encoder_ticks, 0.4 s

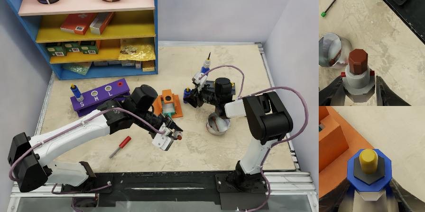R joints 12 105 40 38 -40 -19, 385 -113 54, 52 78 -35, 83 -56 -1, 30. L joints -56 74 62 -29 46 65, 123 -42 232, -29 -85 -45, -72 50 -48, 28. Camera -165 22 949, 49 0 -87, -1 -100 0
2187,3243,2501,2479,1587,1836,30,1414,2891,2752,1722,2570,2789,28

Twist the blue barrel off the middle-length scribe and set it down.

2194,3256,2488,2523,1606,1856,0,1414,2891,2752,1722,2570,2789,0
